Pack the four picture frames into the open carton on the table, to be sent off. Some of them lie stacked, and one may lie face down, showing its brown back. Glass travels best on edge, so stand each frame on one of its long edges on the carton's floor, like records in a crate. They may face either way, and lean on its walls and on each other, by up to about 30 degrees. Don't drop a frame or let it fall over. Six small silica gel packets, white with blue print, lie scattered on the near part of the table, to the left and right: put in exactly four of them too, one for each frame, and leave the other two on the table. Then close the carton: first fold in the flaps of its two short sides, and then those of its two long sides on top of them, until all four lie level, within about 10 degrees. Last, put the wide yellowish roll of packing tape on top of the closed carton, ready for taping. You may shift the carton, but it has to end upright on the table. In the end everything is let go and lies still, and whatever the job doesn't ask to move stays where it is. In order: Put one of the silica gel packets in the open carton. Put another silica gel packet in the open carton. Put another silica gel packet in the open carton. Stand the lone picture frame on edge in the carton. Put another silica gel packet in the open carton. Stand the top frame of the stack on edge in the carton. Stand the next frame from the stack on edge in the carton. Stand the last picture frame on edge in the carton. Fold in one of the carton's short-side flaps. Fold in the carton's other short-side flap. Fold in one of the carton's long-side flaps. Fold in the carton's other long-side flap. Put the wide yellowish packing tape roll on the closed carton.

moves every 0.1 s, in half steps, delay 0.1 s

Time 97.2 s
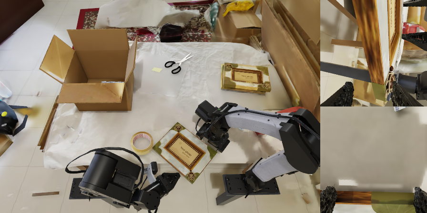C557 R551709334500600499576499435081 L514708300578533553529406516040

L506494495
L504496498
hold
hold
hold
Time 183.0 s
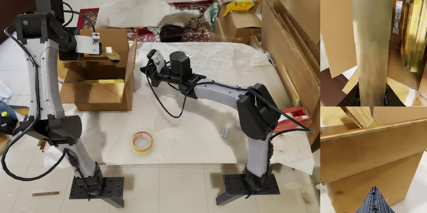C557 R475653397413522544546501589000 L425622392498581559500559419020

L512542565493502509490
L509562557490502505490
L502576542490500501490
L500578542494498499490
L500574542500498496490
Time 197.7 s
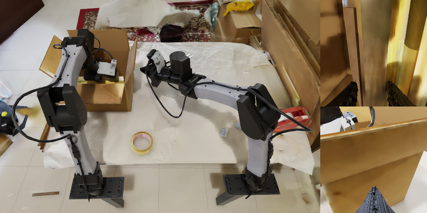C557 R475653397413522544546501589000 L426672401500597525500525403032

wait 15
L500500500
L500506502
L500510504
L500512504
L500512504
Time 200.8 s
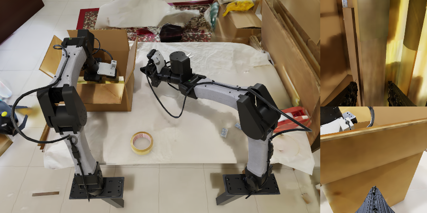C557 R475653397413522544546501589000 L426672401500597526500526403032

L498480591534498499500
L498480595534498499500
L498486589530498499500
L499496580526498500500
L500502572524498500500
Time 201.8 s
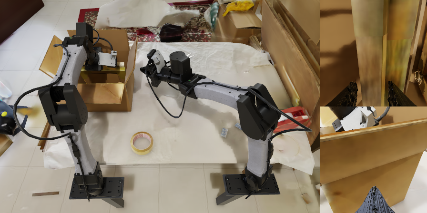C557 R475653397413522544546501589000 L426666420499586552499552414032

L502532544508498497500
L501536538506498497500
L503540534504498498500
L503540532504498498500
L503542530502498496500
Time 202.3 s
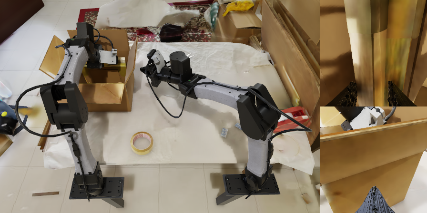C557 R475653397413522544546501589000 L425666425499581559499559419032

L502546528502498496500
L502548524
L504548520
L503548512494498497500
L503548508494498497500
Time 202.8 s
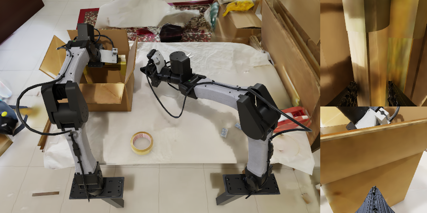C557 R475653397413522544546501589000 L425666429499578563499563422032

L504550504492498497500
L504550502490498497500
L500500500500500500500
hold
hold
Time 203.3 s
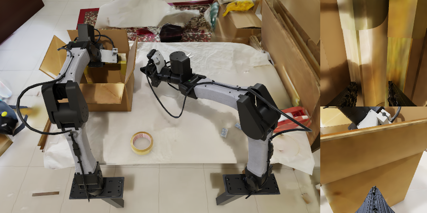C557 R475653397413522544546501589000 L425667430499577564499564423032

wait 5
L500498498
L501492494496500500500
L503474484
L504456476494500499500
L498428458497500490500
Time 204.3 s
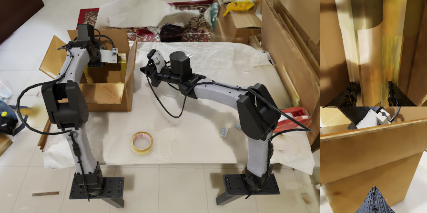C557 R475653397413522544546501589000 L425666428499579562499562421032

L491400445501498484500
L473382424507494469500
L454368408512488459500
L436374395512484451500
L440398389507484445500
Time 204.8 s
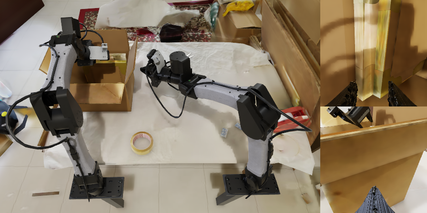C557 R475653397413522544546501589000 L416649415505577563511563423032

L446432388501488442500
L450452390498488438500
L448456392498488434500
L446452392500488432500
L441452399504486429500
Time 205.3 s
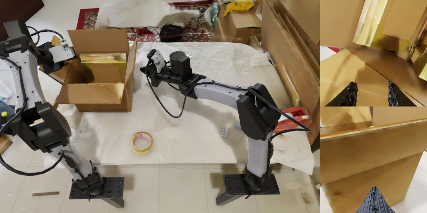C557 R475653397413522544546501589000 L396641394519574565542553427032

L438446409508486429500
L432470432508486429500
L426500454504486427500
L428534484501486426500
L432544506504484427500
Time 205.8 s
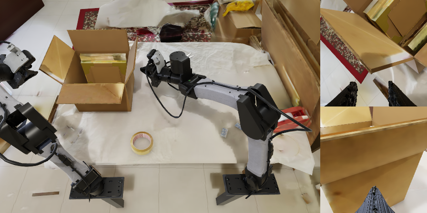C557 R475653397413522544546501589000 L373638380531563571571534439032

L458550542504482431500
L472550569504480431500
L502540586505482443500
L525540594506486453500
L537534581505494465500
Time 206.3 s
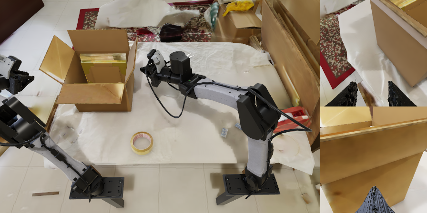C557 R475653397413522544546501589000 L368652388542554573585504448032

L534514565508498479500
L520490542511498489500
L517486529509500491500
L512478517509500491500
L513474513509502493500
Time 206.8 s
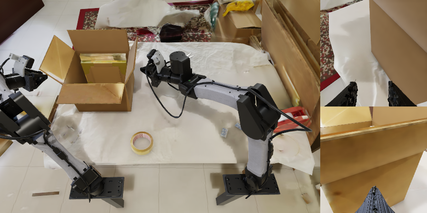C557 R475653397413522544546501589000 L372658395545552572586498449032

L511474511509502493500
L511474509509502493500
L511476509509502493500
L511476509509502493500
L511478507510502495500
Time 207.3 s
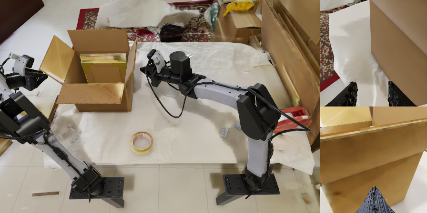C557 R475653397413522544546501589000 L372657396546551573586497449032

L509482505508502497500
L506486501
L504490500
L502492498
L502496498
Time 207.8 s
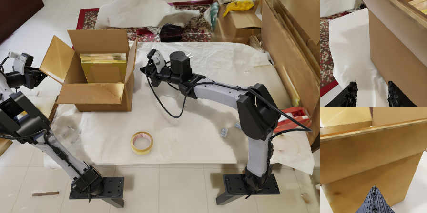C557 R475653397413522544546501589000 L373655397547547574585497448032

hold
hold
hold
hold
R496498496496500496500 L508498495496498500468
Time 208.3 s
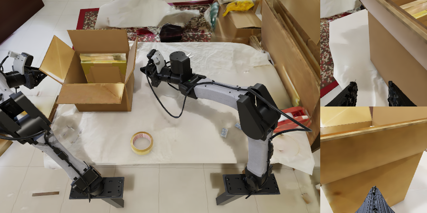C557 R475653397413522544546501589000 L373655397547547575585497448032

R491498493493502493500 L517494492492498501468
R469482491489502487500 L535476493486496505489
R447460489488502483500 L552460493479496508500
R419456487490500481500 L566458496473494512500
R405494488486502475500 L572460500469492513500
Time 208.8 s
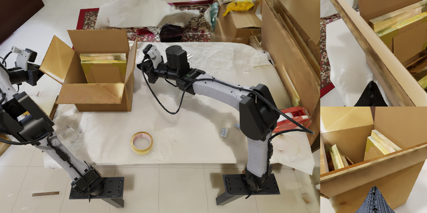C557 R469640396413522544545500589000 L382649397546552572585498447000

R403562493479504466500 L575474505469490517500
R405604494474506460500 L577486507469488517500
R419630493474508456500 L573512508469484517500
R429636492474508454500 L567534508467478517500
R451626492476508460500 L555566509465474517500
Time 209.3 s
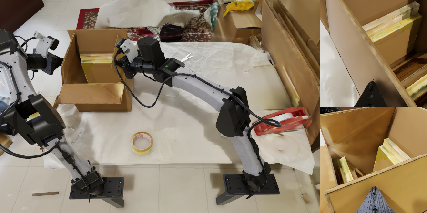C557 R449644394416536542545501589000 L403644399542565563585498447000

R469616493481508466500 L540580519470470519500
R489600491483506471500 L516578519476472518500
R493576495488506479500 L498566518482476518500
R496558496493504485500 L482540518489480515500
R496548496493502489500 L477526514495484514500
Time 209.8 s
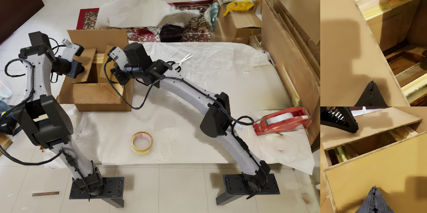C557 R445653394422546541547501588000 L414657400533577554589493455000

R493546495495502488500 L477516512497488512500
R493544495495502488500 L479514510499492510500
R493544495495502490500 L479506508499492510500
R491544495495502490500 L479506508501494510500
R493542495495500490500 L481506508499494510500
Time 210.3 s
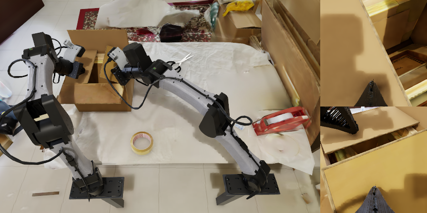C557 R445654394423548542548500588000 L413659401531578554590494457000

R496534496495500492500 L481506508501494508500
R500520498 L485504507501494508500
L488504505500496504500
R502494500 L492504503
R502494500 L496504502
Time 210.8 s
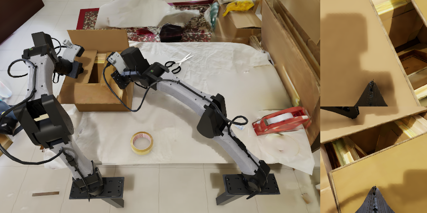C557 R444660393425552541548501588000 L411659402526579555591498459000

R502494500 L498504500
R502494500 L498504500
R502494500
R502494500
R502496500
R502494500 L502504502
R502496500 L502504502
R502496500
R502496500
R502496500
R502496500
R500496500
R500496500
R502496500
R502496500
R508490495500500502500 L500494500
R515486493502498504500 L500484498
R534476479505496510500 L500458500
R549464467508494517500 L502430500502498500500
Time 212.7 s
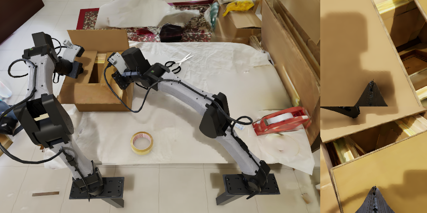C557 R447660392425551541548500588000 L411658402526579555591498459000

R564464454512494525500 L514416519512490497500
R563466446517494535500 L525418534518480494500
R561472438520492540500 L535434553521474492500
R556480435520492542500 L535426573532468493500
R542478434525494550500 L526414588542462496500
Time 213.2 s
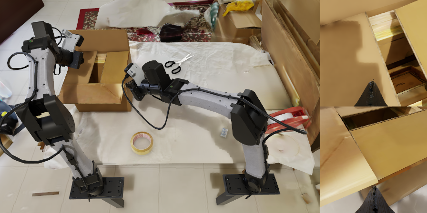C557 R464665378421545543548500588000 L416648410524574563594497467000

R530452431532494561500 L516410593546458496500
R497440426536494569500 L514410593546456498500
R475442426539494573500 L512414593546456496500
R440434455536496569500 L508424586542458496500
R416442485532500561500 L501432582540460496500
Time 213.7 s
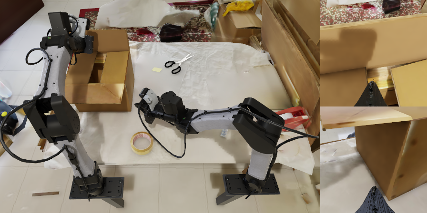C557 R467671362412518543544500590000 L424637425513557581599498486000

R407448518522502546500 L492440565532468499500
R403436537515504535500 L486436549530474501500
R425394535510504525500 L485436529524480502500
R448380527503502512500 L484438520522484504500
R472398527493500495500 L489446513518490504500
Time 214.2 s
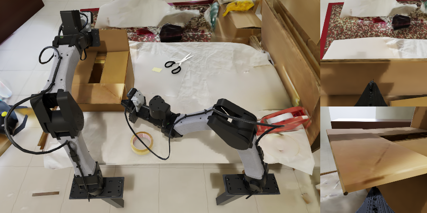C557 R452663366411500545545499589000 L425636433504550587600496497000

R489402533488498483500 L491452511516492505500
R499390552488498481500 L493456511514492505500
R504388568488498481500 L493456509514494505500
R512418587486498475500 L495460509512494503500
R515456595483496469500 L494472505508496501500
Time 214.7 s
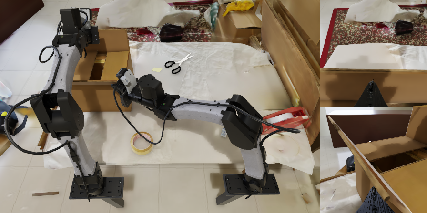C557 R449645377413514547547501588000 L424631434501546589600498500000

R510508593481494464500 L496486502
R502564594478492458500
R499628582473490450500
R500656568469490449500
R504650540472490456500
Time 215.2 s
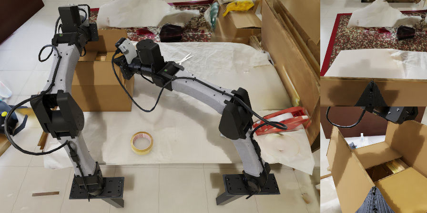C557 R451642395417532546549499587000 L423629435500544590600498501000

R504620522479490466500
R505580508486492477500
R499548508493492489500
R499532508495492494500
R497526510498494496500
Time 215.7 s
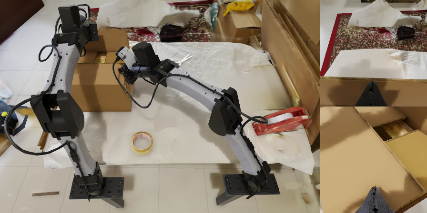C557 R452655397423548541547500588000 L423629435500544590600498501000

R495524512498494498500
R495520512498494500500
R495520514 L502504500
R493520513 L502504500
R495518512
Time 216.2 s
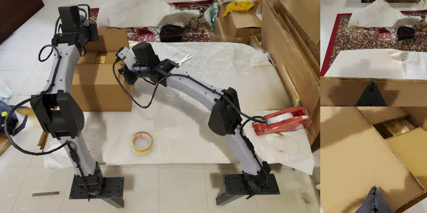C557 R452657397422548540546501589000 L423629435500543590600498501000

R497512508
R498502502
hold
hold
hold
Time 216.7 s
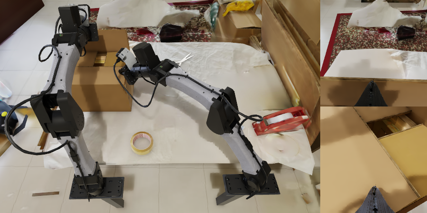C557 R452659398422549539545501589000 L423629435500544590600498501000

R508492495 L501504506
R515484493 L501504512
R542468480500502500500 L501512532496502500500
R570452470500506500500 L500518548492500501500
R615444460498516496500 L500526562490500501500
R643436459500524498500 L500538564486500499500
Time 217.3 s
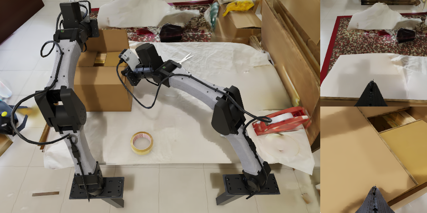C557 R459659394423552538545502589000 L423629443500542591600498501000

R659428464504532502500 L498546546482500500500
R662416469509538507500 L499550528480500500500
R660412474511542509500 L498548504480500500500
R660420474511544509500 L499540492482500500500
R662430473509544507500 L500532482482500500500
